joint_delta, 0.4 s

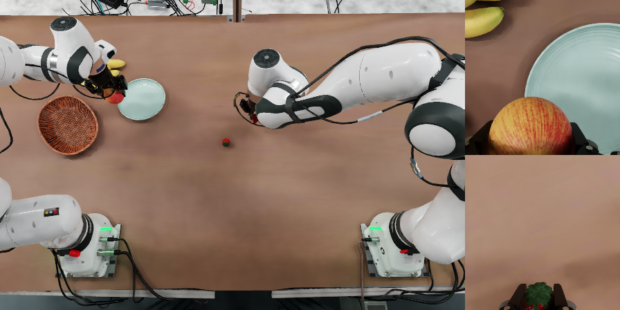R joints 33 28 14 -112 -11 141 75, 427 -68 66, 3 0 -100, -33 -94 -1, 28. L joints 10 12 -15 -133 6 144 -19, 515 484 90, 0 0 -100, 15 -99 0, 71. Camera -81 16 1024, 35 1 -94, 0 -100 -1

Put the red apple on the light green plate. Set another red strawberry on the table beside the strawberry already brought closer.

R544608525663473425418472 L455551487549517500449460
